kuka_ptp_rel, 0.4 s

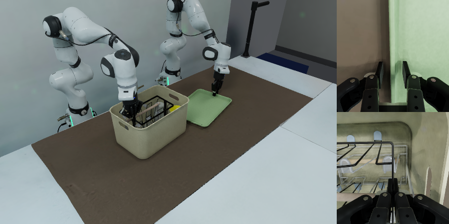R joints -5 -5 8 -121 5 118 0, 528 -346 184, 1 7 -100, 6 -100 -7, 4. L joints 6 -1 -11 -146 -23 147 6, 465 377 17, 5 -20 -98, 20 -96 21, 33. Camera 1403 -896 935, -61 55 -57, 67 75 0

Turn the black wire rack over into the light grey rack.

R: PTP_REL {A1 0.03, A2 -0.02, A3 0.01, A4 0.04, A5 -0.02, A6 -0.02, A7 0.05}
R: GRIP(0.0)
L: PTP_REL {A1 -0.07, A2 -0.01, A3 0.12, A4 0.00, A5 -0.01, A6 -0.03, A7 0.00}
L: GRIP(33.9)
